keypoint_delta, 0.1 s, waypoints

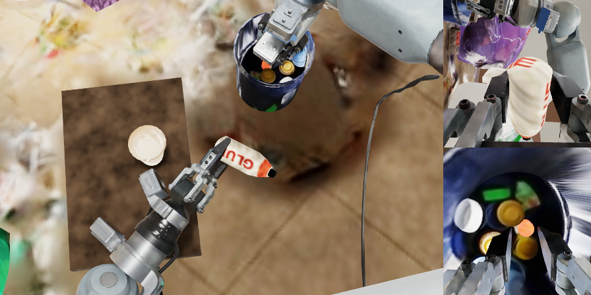R 92 1054 501, -18 98 -6, -84 -12 53, 28. L 10 894 274, 62 -12 77, -22 -98 3, 35. Camera 1175, 0 96 29, 100 0 0

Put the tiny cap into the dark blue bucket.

R501483502495500502503501498 L482485504511549499487480504
